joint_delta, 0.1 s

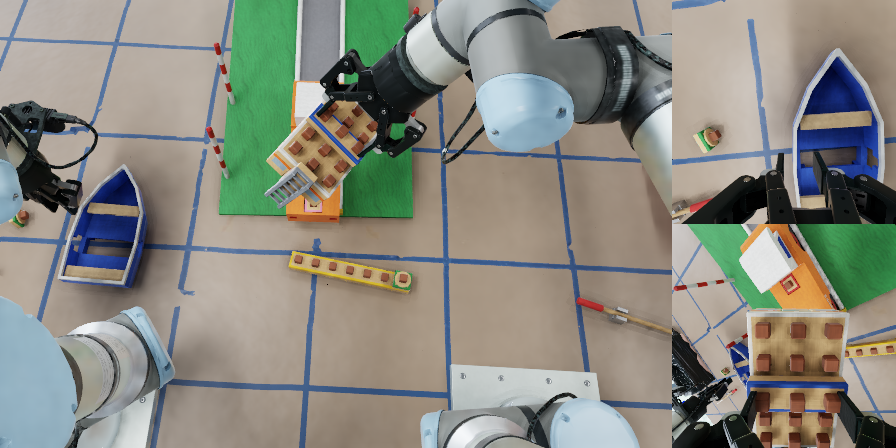R joints 97 -98 110 -102 -56 36, 391 -40 298, -5 55 -83, -50 -73 -46, 77. L joints -57 -75 -138 -58 90 38, 341 434 104, 0 -1 -100, -10 -99 1, 33. Camera -4 -44 900, 39 1 -92, 5 -100 1

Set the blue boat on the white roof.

R535522463537410450461 L500499498502500501501
